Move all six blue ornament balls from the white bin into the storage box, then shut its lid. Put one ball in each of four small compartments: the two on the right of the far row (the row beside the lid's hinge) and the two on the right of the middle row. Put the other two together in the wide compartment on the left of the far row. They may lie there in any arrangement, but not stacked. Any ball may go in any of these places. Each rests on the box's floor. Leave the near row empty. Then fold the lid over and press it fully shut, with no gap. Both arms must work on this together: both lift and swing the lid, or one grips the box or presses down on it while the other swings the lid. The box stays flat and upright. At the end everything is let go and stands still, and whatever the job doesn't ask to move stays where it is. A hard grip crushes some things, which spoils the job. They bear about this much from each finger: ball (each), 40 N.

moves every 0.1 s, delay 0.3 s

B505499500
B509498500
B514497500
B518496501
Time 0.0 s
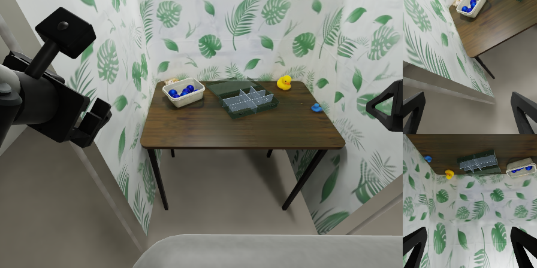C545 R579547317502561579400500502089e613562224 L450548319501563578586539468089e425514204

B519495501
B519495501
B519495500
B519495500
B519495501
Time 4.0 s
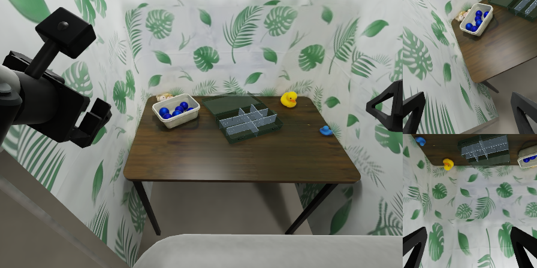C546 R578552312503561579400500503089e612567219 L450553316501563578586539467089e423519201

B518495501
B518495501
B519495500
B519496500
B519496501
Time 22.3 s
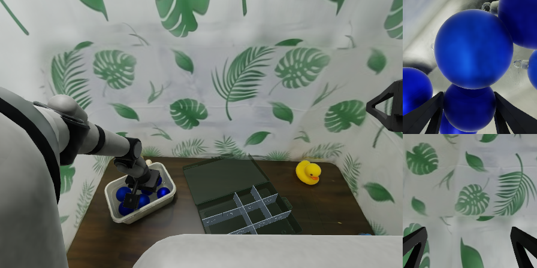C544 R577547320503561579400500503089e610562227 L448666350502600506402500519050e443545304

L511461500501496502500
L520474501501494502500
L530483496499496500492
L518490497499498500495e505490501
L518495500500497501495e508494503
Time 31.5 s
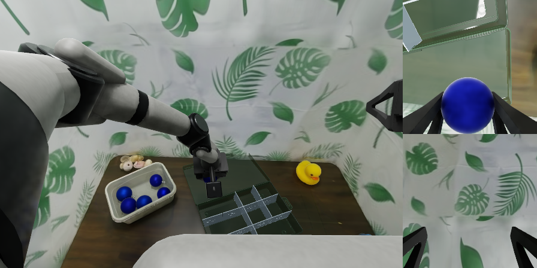C544 R577547320503561579400500503089e610562227 L505643347502600508400503491046e453530309

L522503495498497501500
L526502498499496502500
L537500498499496501500
L527500495
L524502496499497501500
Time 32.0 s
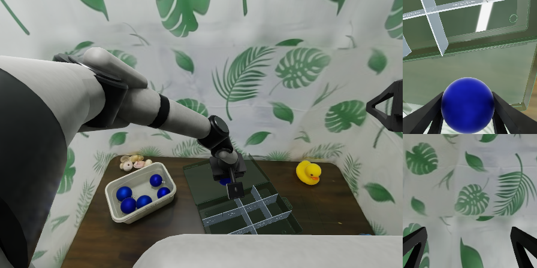C544 R577547320503561579400500503089e610562227 L519644347501600508401502484046e460534311

L526502498499495502500
L537501496498495500500
L528500494498498500500
L524503495498497501500e522505500
L525505498499495502500e526507499
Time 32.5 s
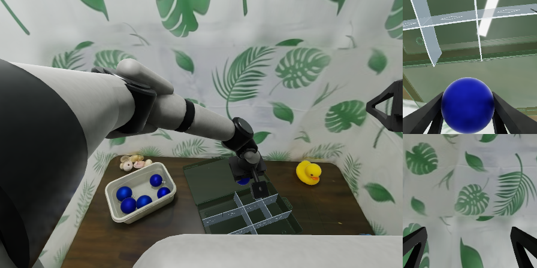C544 R577547320503561579400500503089e610562227 L534643347500600508402502478046e469538312

L530504496499497501500
L523503492
L516505496499498501500
L511508499499497502500
L512508497
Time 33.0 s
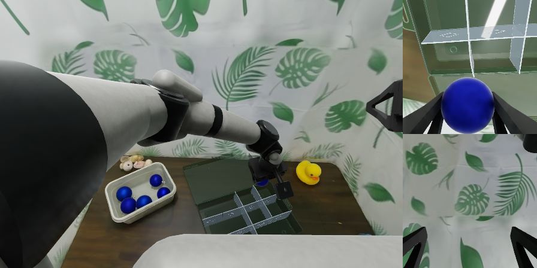C544 R577547320503561579400500503089e610562227 L549644346500600507404502473046e481543312

L512505496
L509505497499499501500
L504503499
L501505498
L500506500
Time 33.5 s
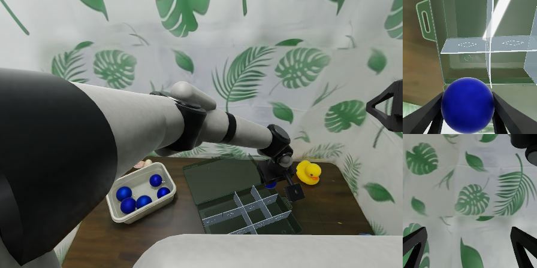C544 R577547320503561579400500503089e610562227 L555647345500600506405502470046e487546311

L500508499
L501508498
L502506497
L501503497
L500501498
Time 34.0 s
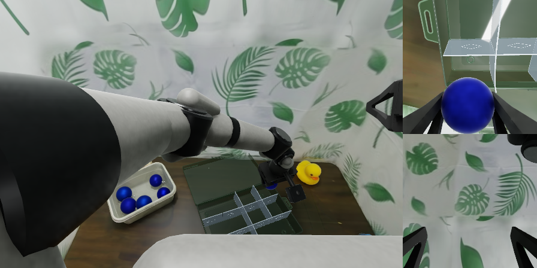C544 R577547320503561579400500503089e610562227 L556649346499600506405501468046e489549310

L499501498
L499501498
L499501498
hold
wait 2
L499507499
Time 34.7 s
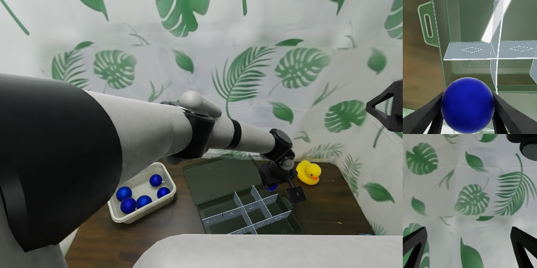C544 R577547320503561579400500503089e610562227 L557650345499600506405501469046e490550310

L497515499
L497520499
L499521498500499499500
L502520498
L504519498
L504514498
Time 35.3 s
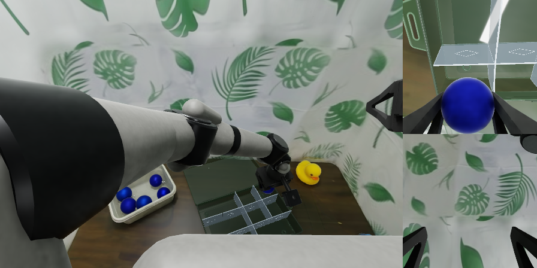C544 R577547320503561579400500503089e610562227 L555656345498600506405499469046e491553308

L505509498
L505504499500500499514
L503501500
L502499500501500499496
L501500501500500499491
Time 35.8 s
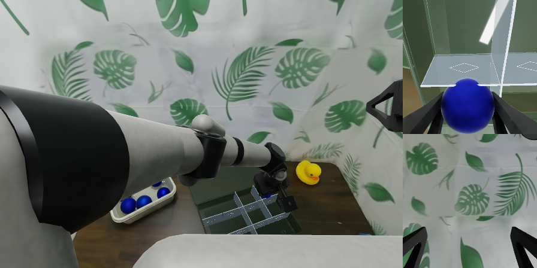C544 R577547320503561579400500503089e610562227 L555664345497600506405499468048e495558306

hold
L499500502
L502499500
L502500499
L499501500
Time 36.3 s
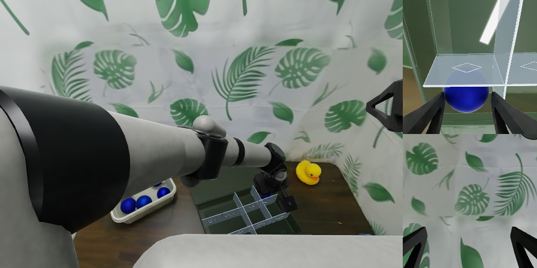C544 R577547320503561579400500503089e610562227 L555664345498600506405500468048e495558306

L498493501
L495487502
L494479504
L493476503
L480473504501499502509
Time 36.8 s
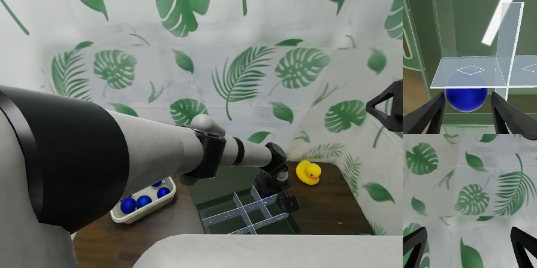C544 R577547320503561579400500503089e610562227 L557662344500600505405501469048e493557307

L466472505501498502509
L454483510502497502505
L453493512502496502500
L456499508501496501500
L461499505
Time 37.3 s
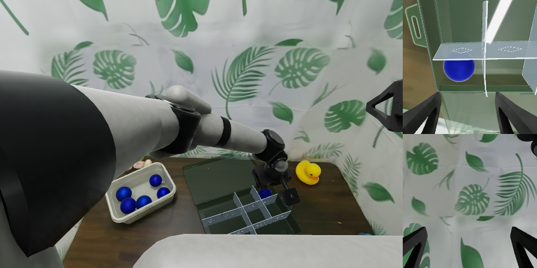C544 R577547320503561579400500503089e610562227 L550649345501600506405502469056e483547311

L461500506501497499500
L460501506501497499500
L459502504
L460501504501498500500
L462500504501497499500
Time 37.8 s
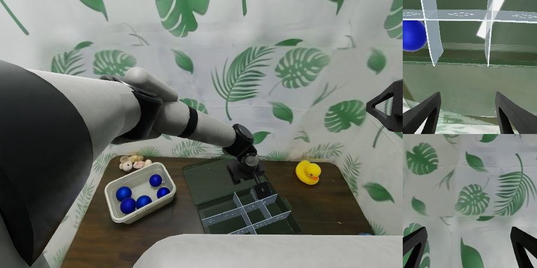C544 R577547320503561579400500503089e610562227 L530648348500600509406503465056e469540312

L462501504e483488496
L461501504500498500500e485488495
L462500504501498499500
L461499506501497499500
L460501503
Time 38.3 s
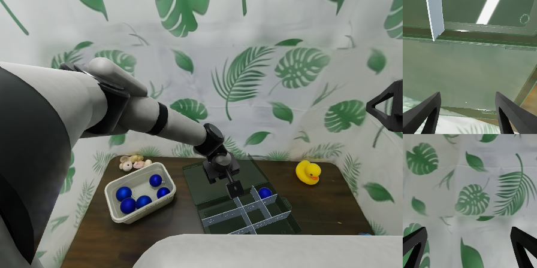C544 R577547320503561579400500503089e610562227 L511649350501599510407505462056e458536310

L462501503501498500500
L461501504
L460501504501498500500
L461500505
L459500506501498500500
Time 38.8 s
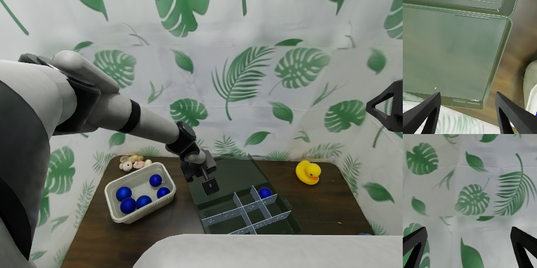C544 R577547320503561579400500503089e610562227 L493649353503599511409507459056e450532307

L459500505501498500500
L459501504501498500500
L459502504501498500500
L462503504501498500500
L468504501
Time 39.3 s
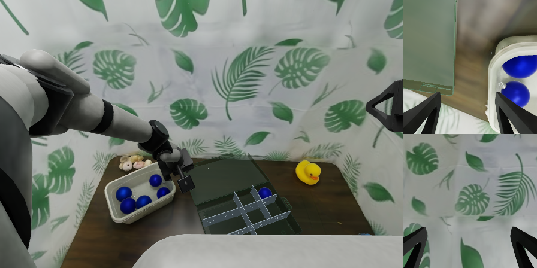C544 R577547320503561579400500503089e610562227 L475650355504599513411509456056e443531304

L481503499
L485504500500499500500
L485504500
L482505500
L485504500
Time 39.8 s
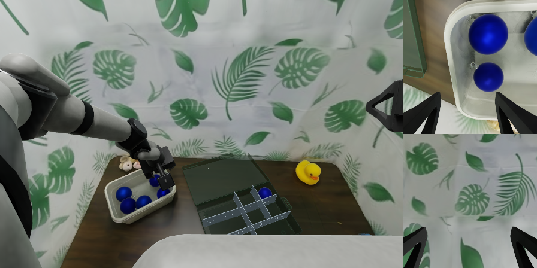C544 R577547320503561579400500503089e610562227 L461650357504599515412511454056e439531302

L490503500500499499500
L494502500
L494503501
L494505501
L494506501
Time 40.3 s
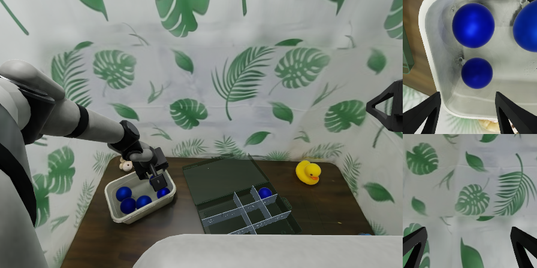C544 R577547320503561579400500503089e610562227 L456652358505599515412511453056e438533302

L495506500
L499504500
L502502500
L503501500
L502501500
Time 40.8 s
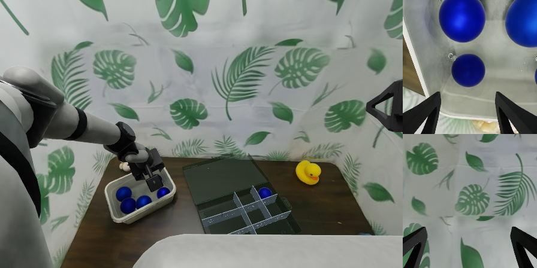C544 R577547320503561579400500503089e610562227 L452654358504599515413511452056e438534302

hold
hold
hold
hold
hold
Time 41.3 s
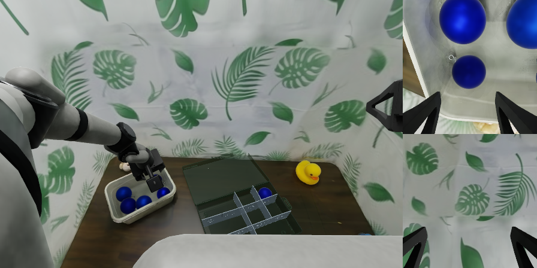C544 R577547320503561579400500503089e610562227 L452654358504599515413511453056e439536302

L501508501
L501516502499499500500
L502523501
L503523499
L503517499
L503513500
L501511502
L501510501
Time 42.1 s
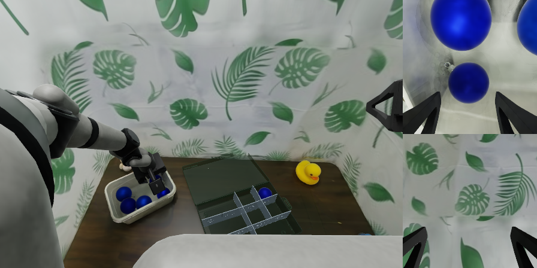C544 R577547320503561579400500503089e610562227 L452661360504599515413511452056e441542303

L502509499
L502506499
L502506500
L501507501
L501506501
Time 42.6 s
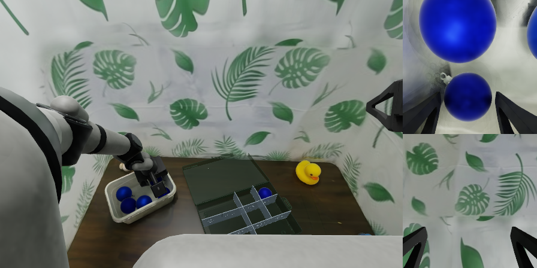C544 R577547320503561579400500503089e610562227 L453667360504599514413511452056e444547304

L502505499
L502503500
L502502500500500500495
L501501500500500500495
L501500500500500500491
